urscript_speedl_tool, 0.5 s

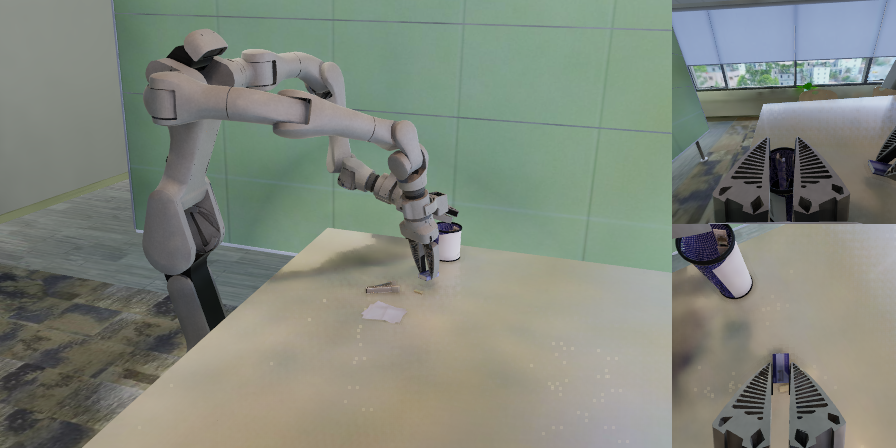R 247 790 1794, 20 96 17, 64 0 -77, 30. L 334 707 2007, 86 26 -44, -46 3 -89, 44. Camera 838, 0 34 94, 100 0 0

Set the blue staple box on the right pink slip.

speedl(in_tool([0.006, 0.001, -0.021, 0.00, 0.00, 0.00]), a=5) # right
rq_move(199) # right
speedl(in_tool([-0.001, 0.001, -0.001, 0.00, 0.00, 0.00]), a=5) # left
rq_move(159) # left
